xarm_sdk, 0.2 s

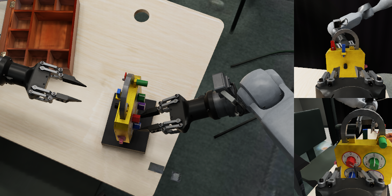R 384 169 125, -47 80 -38, 88 46 -12, 33. L 383 330 166, 17 -97 -20, -98 -18 2, 40. Camera 108 33 1015, 35 15 -92, 40 -92 0
right.set_servo_cartesian([383.5, 169.2, 125.0, -162.7, -66.8, 101.7])
right.set_gripper_position(311)
left.set_servo_cartesian([383.0, 330.3, 166.2, 173.2, -78.5, -73.0])
left.set_gripper_position(374)

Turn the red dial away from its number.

right.set_servo_cartesian([382.2, 172.0, 123.0, -162.8, -66.4, 102.0])
right.set_gripper_position(312)
left.set_servo_cartesian([383.1, 330.2, 166.2, 173.2, -78.6, -72.9])
left.set_gripper_position(389)
